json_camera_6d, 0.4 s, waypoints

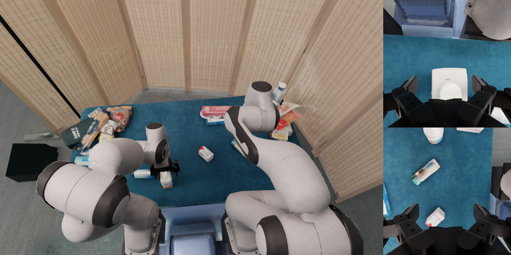R 247 41 1024, 2 56 83, 2 83 -56, 85. L -126 255 1118, 9 80 59, -99 16 -6, 84. Camera 1192, -1 -53 -84
{"right": {"position": [0.247, 0.041, 1.024], "rotation": [1.000, -0.030, -0.003, 0.023, 0.827, -0.562], "gripper": 0.085}, "left": {"position": [-0.126, 0.255, 1.118], "rotation": [0.136, 0.576, -0.806, -0.986, 0.155, -0.056], "gripper": 0.084}}

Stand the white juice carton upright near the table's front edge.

{"right": {"position": [0.247, 0.041, 1.024], "rotation": [1.000, -0.030, -0.003, 0.023, 0.827, -0.562], "gripper": 0.085}, "left": {"position": [-0.137, 0.204, 1.050], "rotation": [0.144, 0.595, -0.791, -0.987, 0.141, -0.073], "gripper": 0.085}}
